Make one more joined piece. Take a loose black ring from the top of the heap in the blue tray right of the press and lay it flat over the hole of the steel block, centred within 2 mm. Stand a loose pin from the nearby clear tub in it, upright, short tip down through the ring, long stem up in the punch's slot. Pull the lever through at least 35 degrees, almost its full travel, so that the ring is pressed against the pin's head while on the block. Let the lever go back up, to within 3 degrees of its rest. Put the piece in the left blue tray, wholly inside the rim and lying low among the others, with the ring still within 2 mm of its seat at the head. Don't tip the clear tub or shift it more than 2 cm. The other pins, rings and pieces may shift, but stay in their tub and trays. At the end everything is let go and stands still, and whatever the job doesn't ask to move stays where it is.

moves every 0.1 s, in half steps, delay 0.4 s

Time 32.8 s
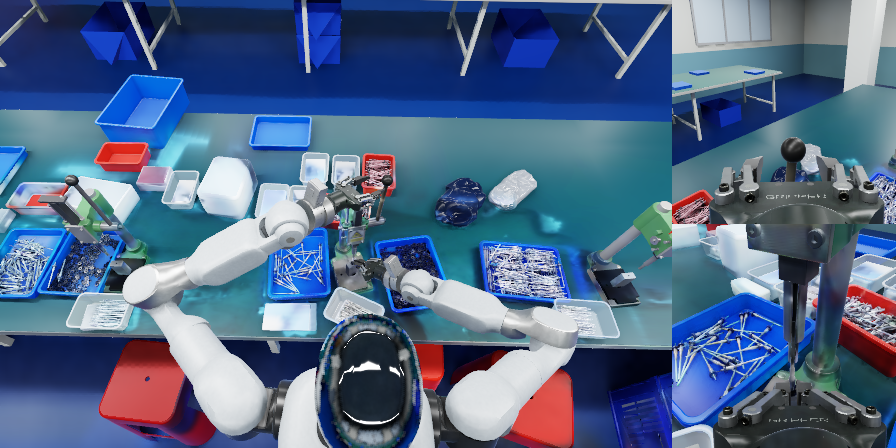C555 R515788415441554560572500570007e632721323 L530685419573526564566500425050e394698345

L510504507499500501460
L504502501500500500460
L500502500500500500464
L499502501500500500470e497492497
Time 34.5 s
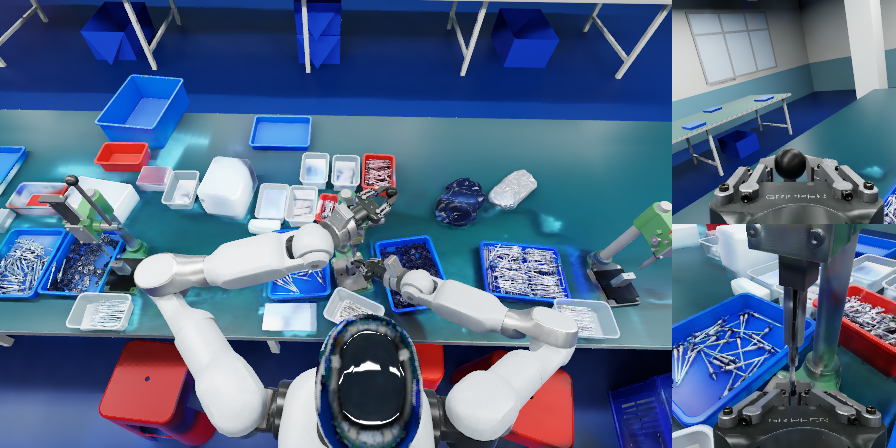C555 R515788415441554560572500570007e632721323 L540690411570510570566528430031e398695349

L518556439526504508490
R500496503 L515548453518502507490
R500494503 L512540465511502506490
R499496501 L510528479503504506490
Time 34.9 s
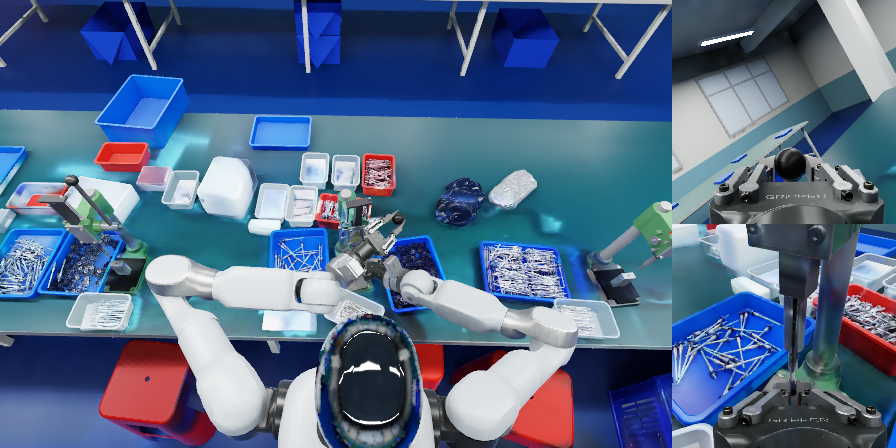C555 R516788415442555560572500570007e632721323 L544698396570493571563554444031e401699351

R500496500 L507520487
R501496501 L507518490
L507518490
L507518490
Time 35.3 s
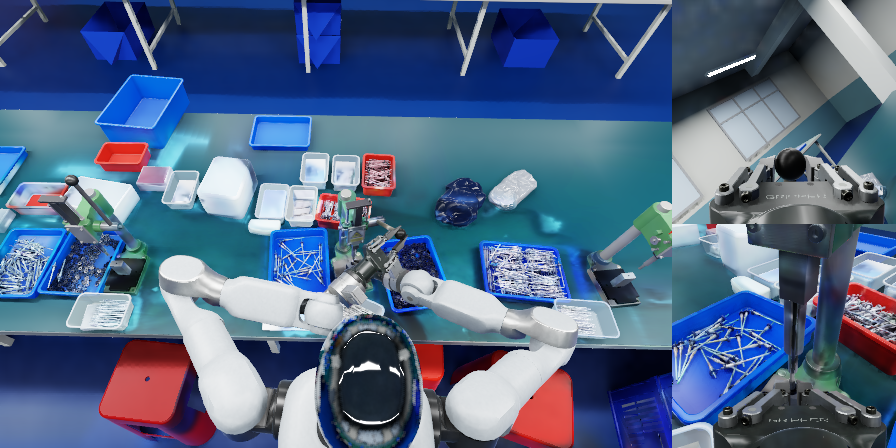C555 R516788415441555560572500570007e632721323 L545702391570486570562562451031e403703352

L507518490
L507518490
L507518490
L507518490
L507518490
R500500500500502500490 L503504503486502500490
L500490517476502496490
R500502500500500500495 L495472540465504493490
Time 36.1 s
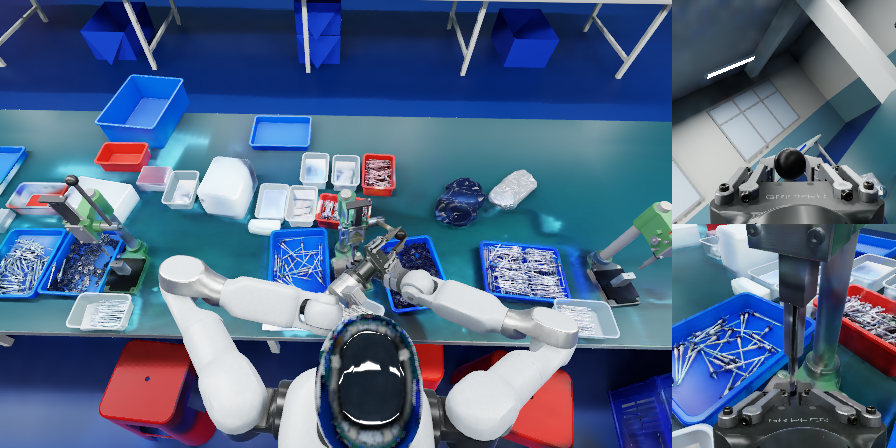C555 R516788415441554560572501570007e633721323 L545702391570486570561562451031e403703352

R500502500499500501495 L489460557456504491490
R500506500499500501495 L485456572452502489490
R501508499 L484460579452502489490
R501508499 L482468584453502491490
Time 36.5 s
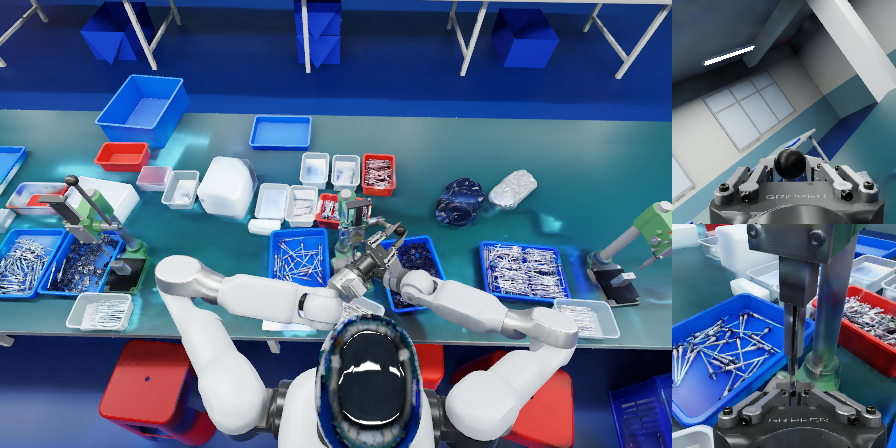C555 R515787415441554561572500569006e633721323 L544699395570494571563552442031e401700351

R501508499 L482474584455500489490
R501508499 L484484574462500490490
R501508499 L486490562467500493490
R501508499 L490496541479500496490
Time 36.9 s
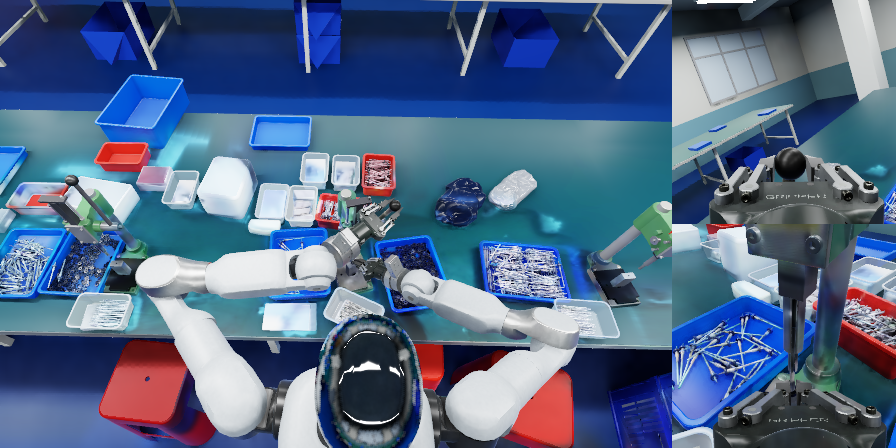C555 R515787415441553560572501570006e633721323 L541690411571512569565524428031e398694349

R501508499 L495498526486500497490e500472500
R501502499 L499502510493500499530e497466497
R501494499500500500495 L500502503497502500530
R503490497506500506495 L501502499500502500526
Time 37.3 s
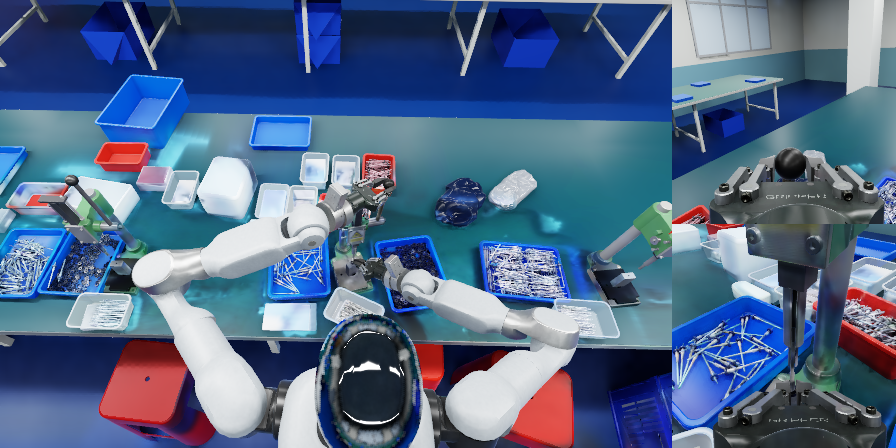C555 R515787415441553560572501570006e633721323 L538688423572524565566503425031e398691349

R504490496511502511495 L500498500500500500510
R507494493514502514495 L474484475e473476473
R510500490514500514495 L449470450e449472450
R515494484514500514495 L436458431
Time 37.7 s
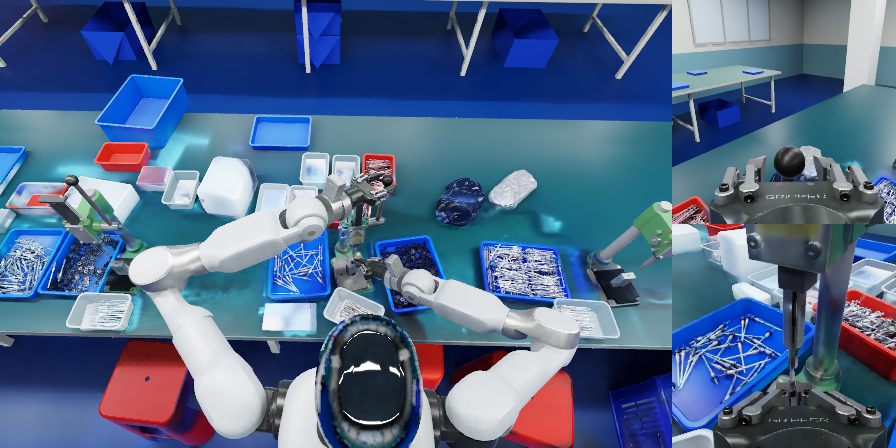C555 R515785415439551561571501570007e633721321 L537688425573525564566500425058e397687348

R520488480511502514495 L440468419
R527498467504500507495 L438470409
R531512454 L437474402
R527518462e518498462 L441480400
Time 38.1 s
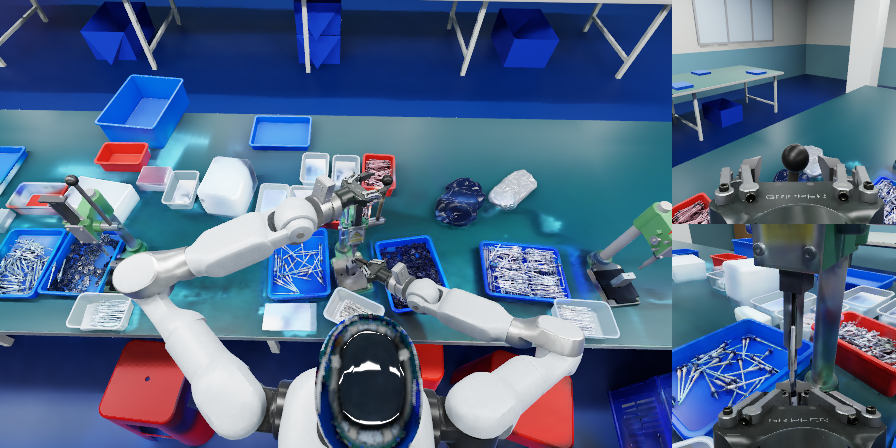C555 R517781414435536567572500570006e636722316 L528684418572526564567500425060e390684340

R517520469e511504472 L445482404
R508520480 L464490428
R503522486 L481492451
R498524487 L494498475
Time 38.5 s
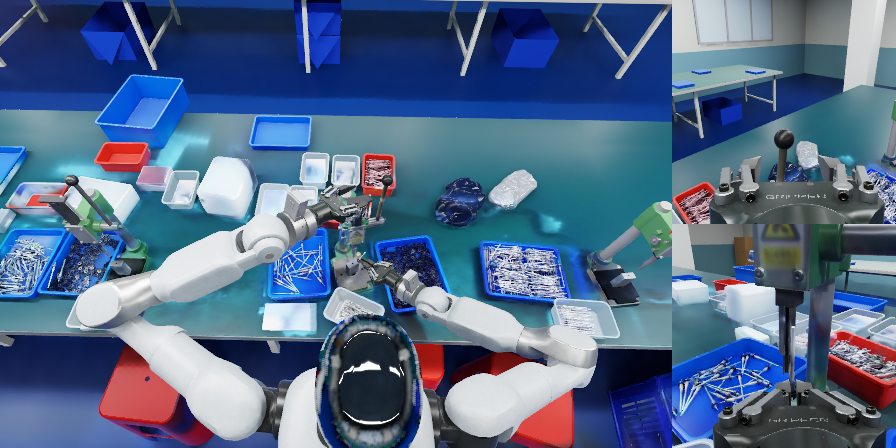C555 R522777410434530568572500570006e640721310 L514678401572526564567500426060e378685325

R500524486 L500498489
R500524486 L503500494
R501524487 L501500496
R500516492 L501498496
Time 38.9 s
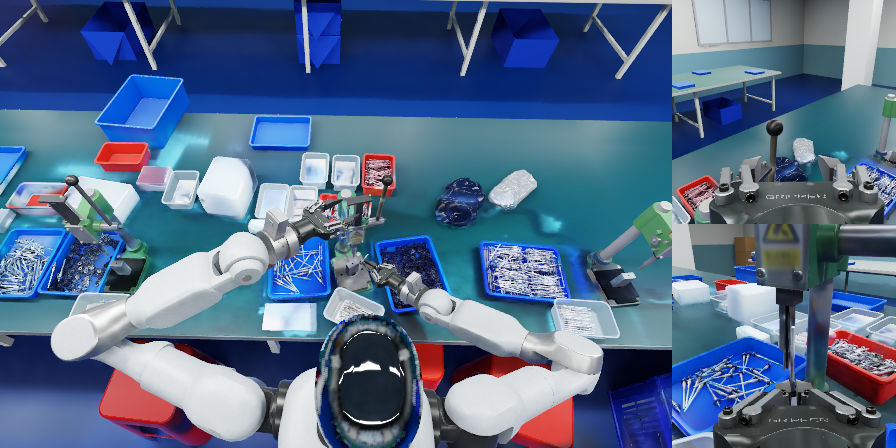C555 R523777409434530569572500570006e641721308 L508677391572525564566500425060e373687314

R501510496
R500506497
R501504499
hold
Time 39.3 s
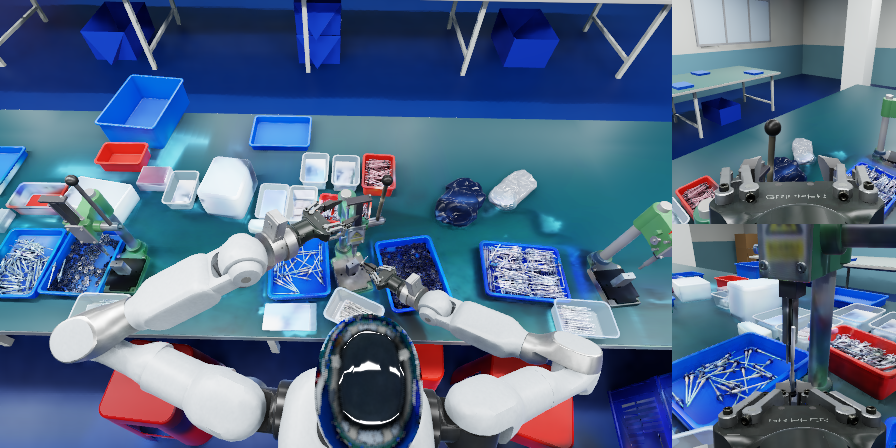C555 R523779408434532568572500570006e641722307 L508677390573525564566500425060e373687313

hold
R504496473517486474495
R508492446533470449495
R501482442540462442495
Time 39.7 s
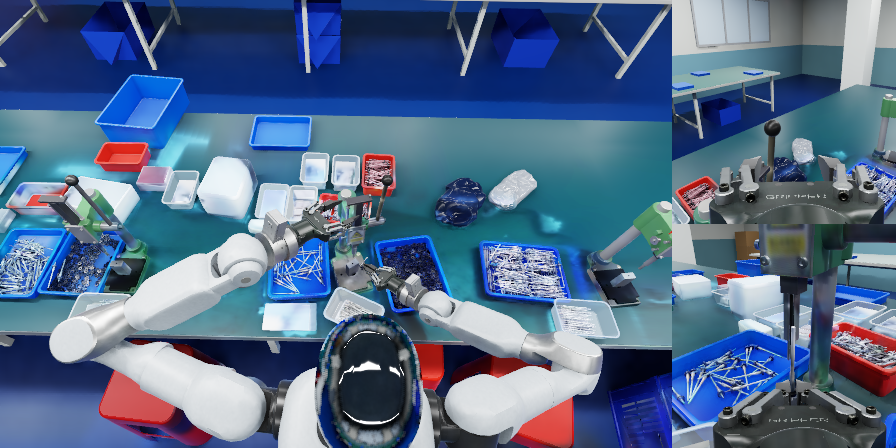C555 R523780407434532568572501570006e641720307 L508677390573525564566500425060e373687313

R492482448539460443495
R476490462539456446495
R462494476541452447495e492492526
R450498488539450449495e482500544
R446498492539450452495
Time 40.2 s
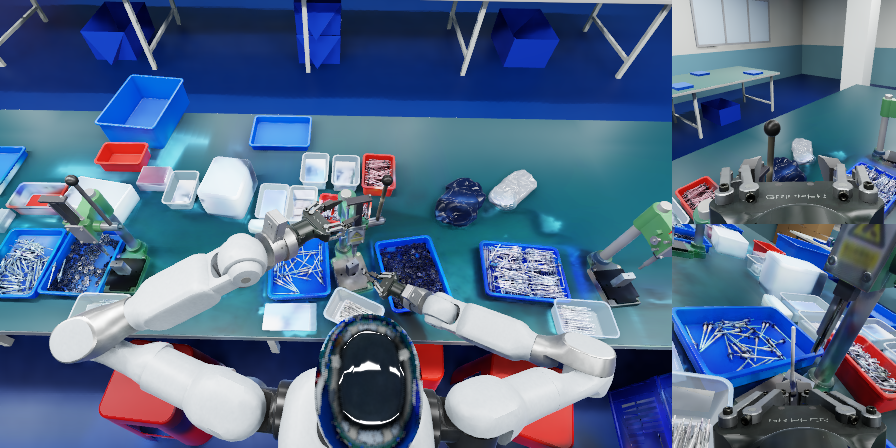C555 R524779397433543561544457579006e643715306 L508677390573525564566500425060e373687313

R443500495541450450495
R446504495539450449495
R446502495541448450495
R448504496541448450495
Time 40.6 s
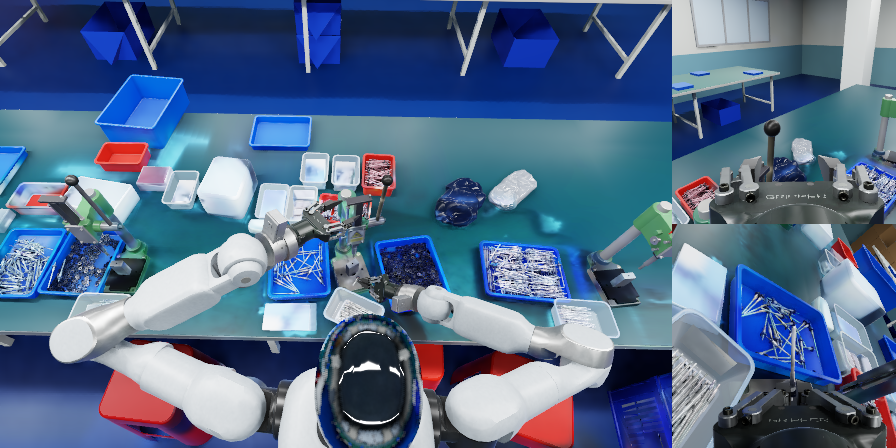C555 R515780393431553550494427568006e641712313 L508677390573525564566500425060e373687313

R445510499539446452495e444480577
R441510506539442454495e437482576
R442518516539440460495
R442522522539438463495
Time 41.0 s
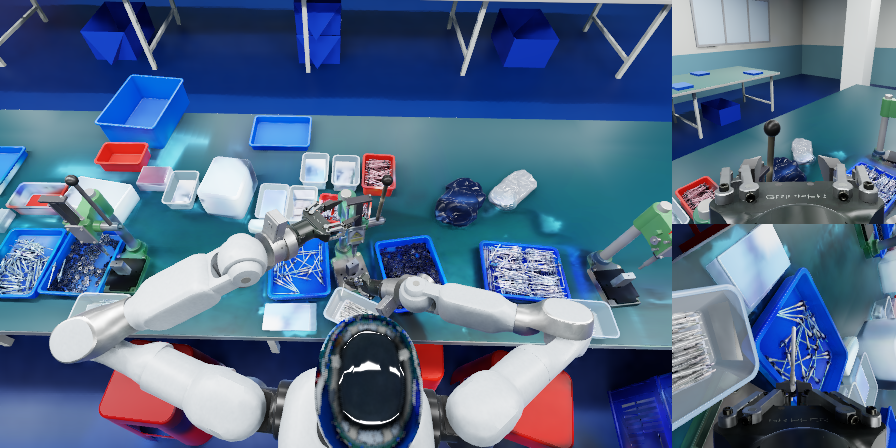C555 R505782391437565543445424535006e632708328 L508677390573525564566500425060e373687313

R444530529538438464495
R440528533539436466495
R442532536536436466495
R442532536536436466495e411484550
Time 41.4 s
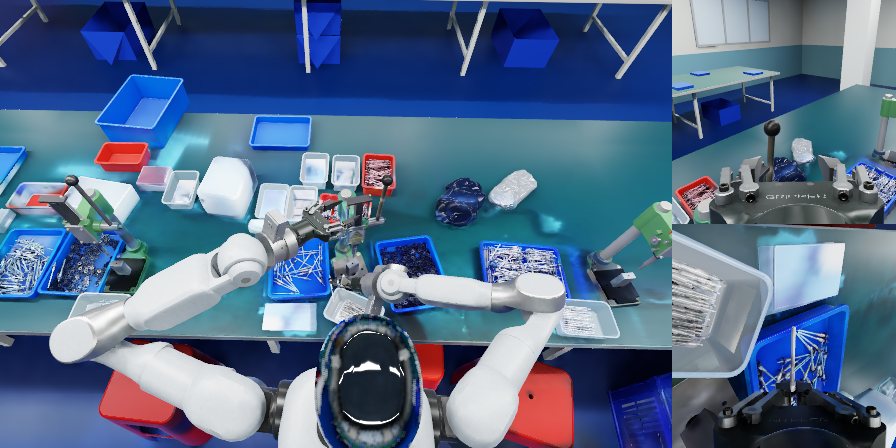C555 R493786392440572535420442485006e619702343 L508677390573525564566500425060e373687313

R444536540538434467495e407492543
R440540536535436467495
R451556533527452473495
R455564532521466481495
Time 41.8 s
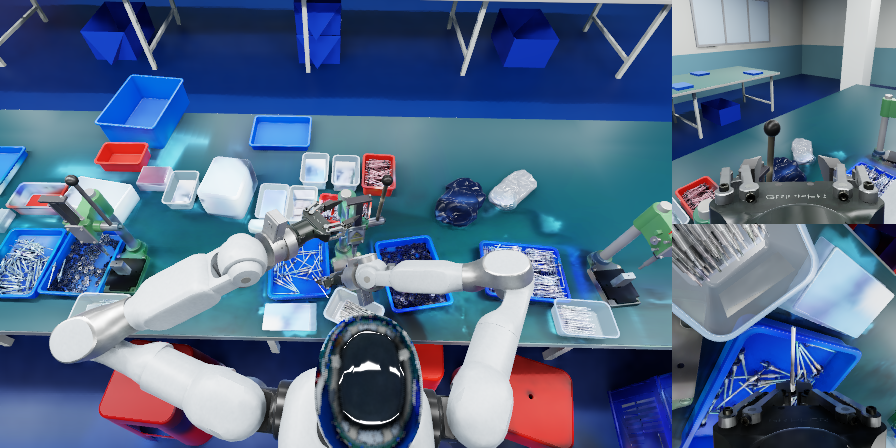C555 R481792398444578527429472435006e602697355 L508677390573525564566500425060e373687313

R475574523510484490495e453552508
R482572513e476570499
R493554507
R494536503
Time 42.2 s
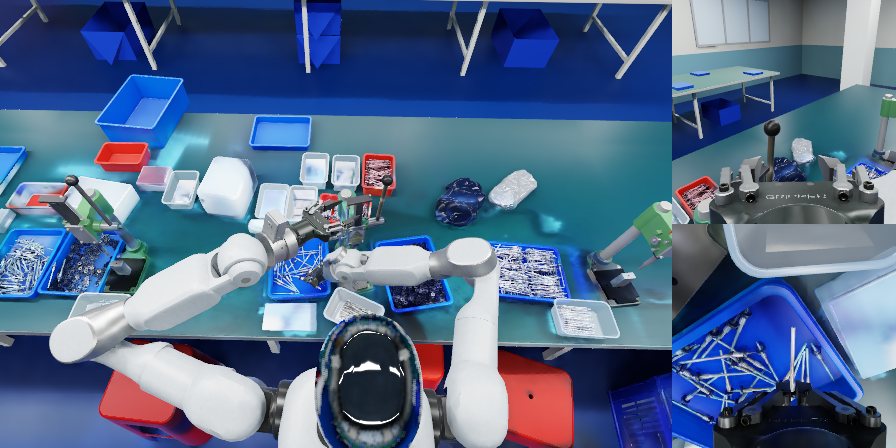C555 R470803403449583524456499410006e585698361 L508677390573525564566500425060e373687313

R499520504
R500514500e506526494
R500504503e508520494
hold
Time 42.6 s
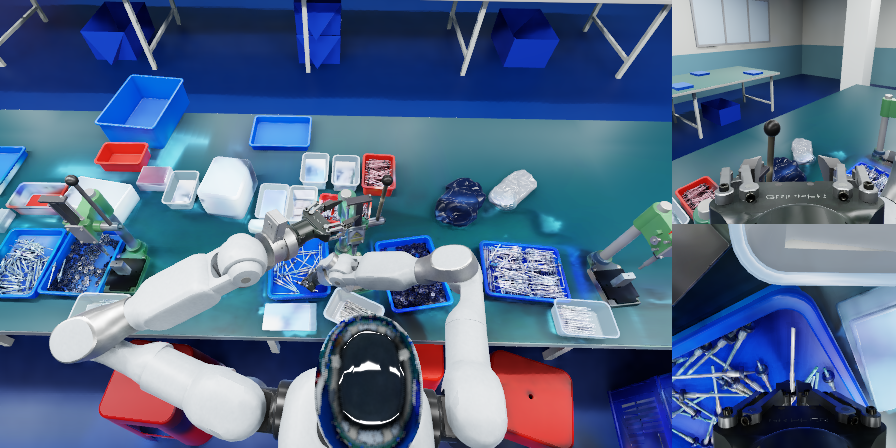C555 R467814405450583523458500409006e580706362 L508677390573525564566500425060e373687313

hold
hold
hold
hold
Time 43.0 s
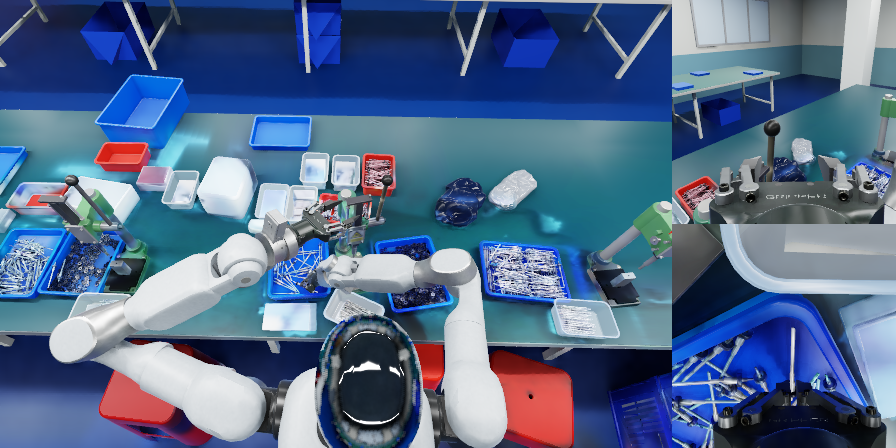C555 R467815405449583523458500409006e580709361 L508677390573525564566500425060e373687313

hold
hold
hold
R500500500500500500517
R500500500500500500517
R500500500500500500514
R500500500500500500505
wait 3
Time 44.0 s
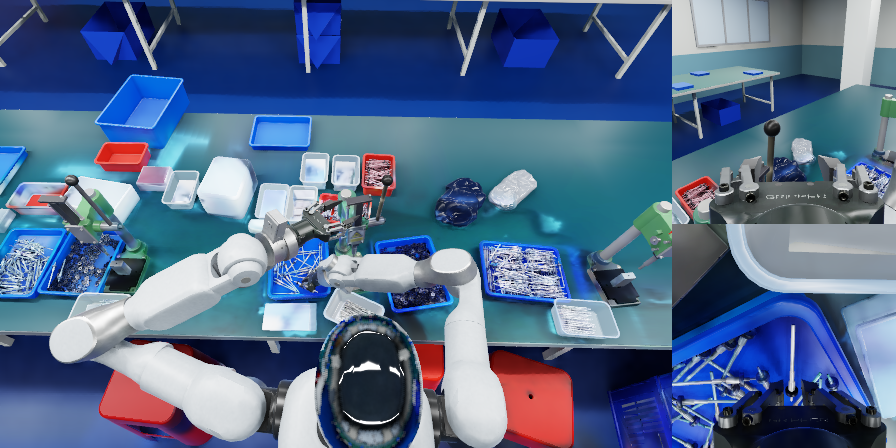C555 R467815405450583523458500409021e580709361 L508677390573525564566500425060e373687313

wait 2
R507478496
R514454491
R527424487
R538410481
R544408478
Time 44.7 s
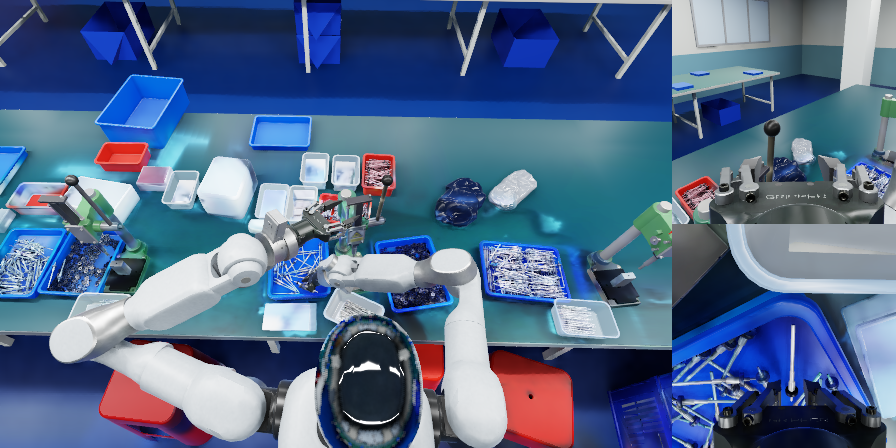C555 R468815404450583523458500409022e582708361 L508677390573525564566500425060e373687313

R541412476
R528436480
R518456487
R508480491e506470497
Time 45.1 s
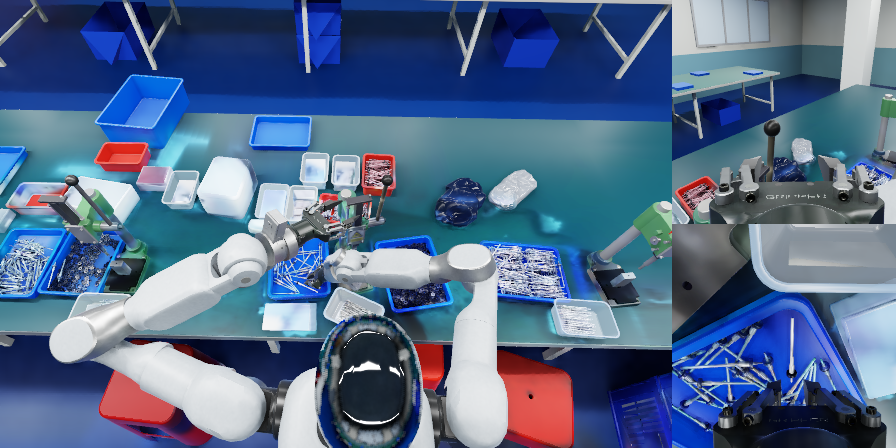C555 R476799402450583523457500410022e591700359 L508677390573525564566500425060e373687313

R503490497e499476501
hold
R497500497
R496500496
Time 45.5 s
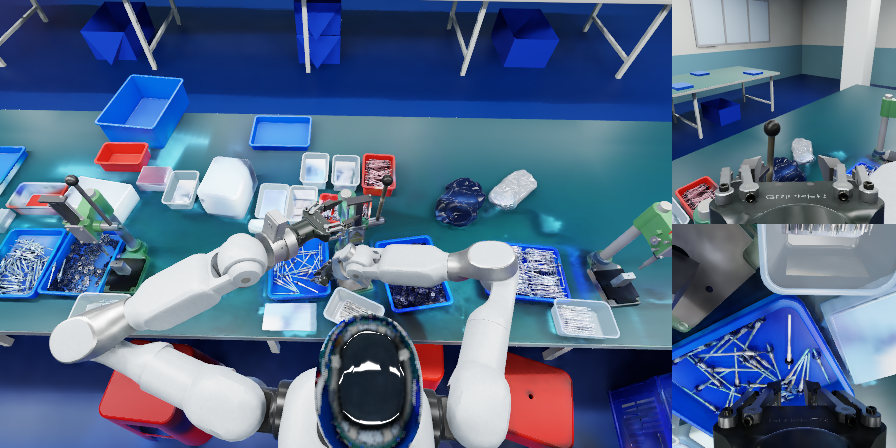C555 R480790399449583523457499410022e598693357 L508677390573525564566500425060e373687313

R497498497
hold
hold
hold
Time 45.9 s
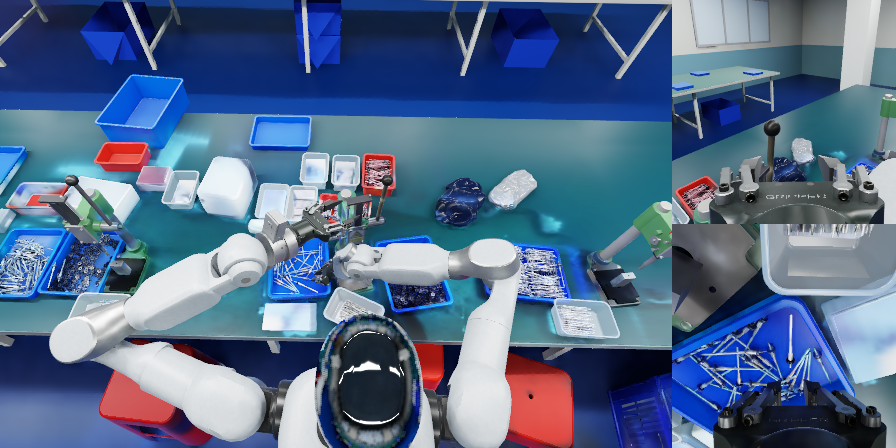C555 R480790399450583523458500409022e597691357 L508677390573525564566500425060e373687313

hold
hold
hold
hold
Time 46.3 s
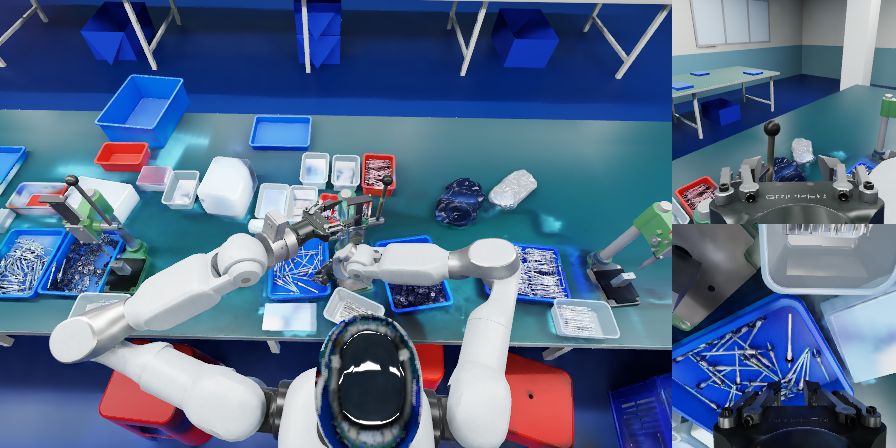C555 R480790399450583523458500409022e597691357 L508677390573525564566500425060e373687313

hold
hold
hold
hold
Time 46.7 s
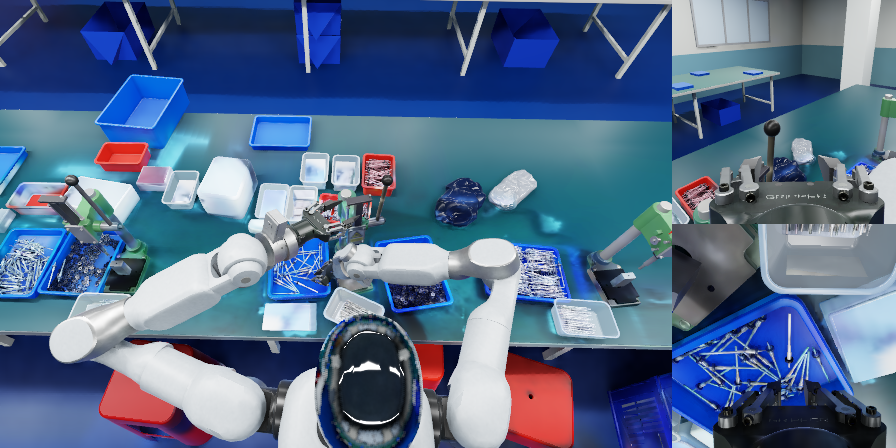C555 R480790399450583523458500409022e597691357 L508677390573525564566500425060e373687313

hold
hold
hold
hold
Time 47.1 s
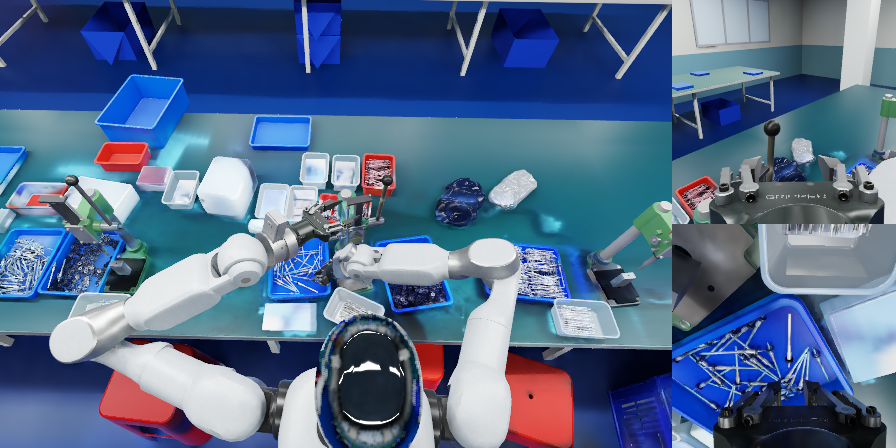C555 R480790399450583523458500409022e597691357 L508677390573525564566500425060e373687313

done
